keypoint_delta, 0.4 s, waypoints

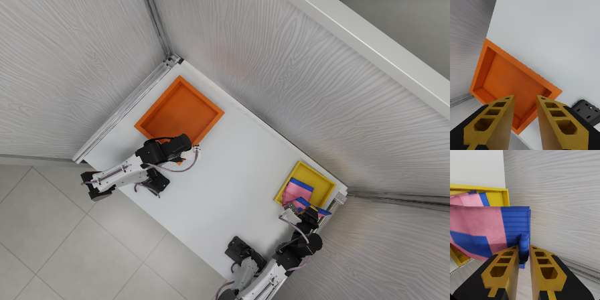R 353 1023 -142, 48 49 72, 27 -87 41, 12. L -168 1045 114, 28 93 23, -11 27 -96, 29. Camera 1254, 0 100 10, 100 0 0

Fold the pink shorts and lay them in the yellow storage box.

R523561536483532476481557472 L500500500500501496501499504
